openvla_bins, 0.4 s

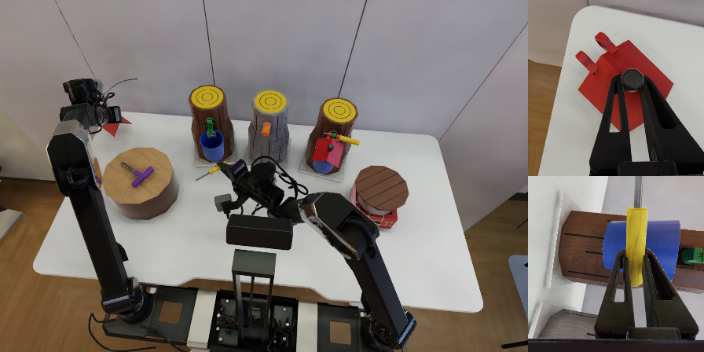R -118 -25 901, -75 -45 49, -12 -63 -77, 12. L -497 -195 1043, -11 -19 97, 99 -10 10, 14. Camera 865, 3 -55 -83

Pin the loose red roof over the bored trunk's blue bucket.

128 128 128 128 128 128 0 128 127 125 128 128 128 0
